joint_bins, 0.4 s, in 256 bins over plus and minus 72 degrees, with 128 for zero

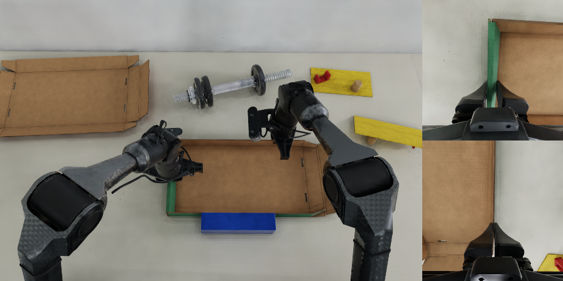R joints 16 127 -95 1 62 -75, 418 -182 43, 0 -1 -100, 100 2 0, 2. L joints -34 117 -71 1 47 -35, 314 97 23, 2 0 -100, 3 -100 0, 17. Camera 11 0 909, 42 0 -91, 2 -100 1

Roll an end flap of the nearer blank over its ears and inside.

128 128 128 128 128 128 0 128 128 129 128 127 128 0
